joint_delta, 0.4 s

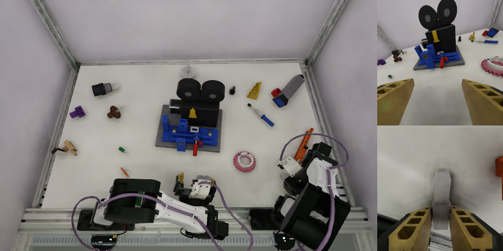R joints -33 63 26 -51 -1 -64, 115 -378 12, 2 0 -100, 51 -86 0, 26. L joints -97 118 69 -70 -75 -105, 124 -7 106, 97 0 -23, -6 -97 -23, 83. Camera -159 -4 966, 49 2 -87, 0 -100 -2

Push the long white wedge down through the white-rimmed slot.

R501470561382500501474 L500500500500500500499
